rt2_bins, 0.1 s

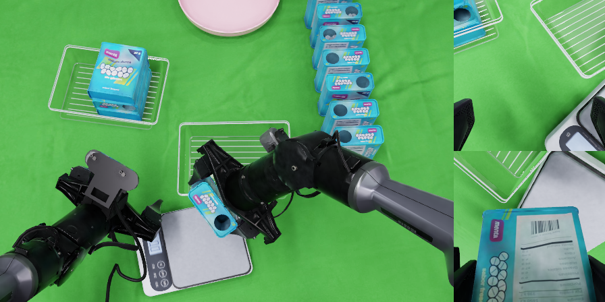R 267 27 140, 7 51 -86, -76 -52 -38, 81. L 315 159 97, 61 -32 -72, -55 -83 -10, 93. Camera 12 29 948, 38 -3 -92, -8 -100 0

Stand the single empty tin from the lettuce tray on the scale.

0 125 132 122 132 147 119 65 114 121 123 122 126 106 15
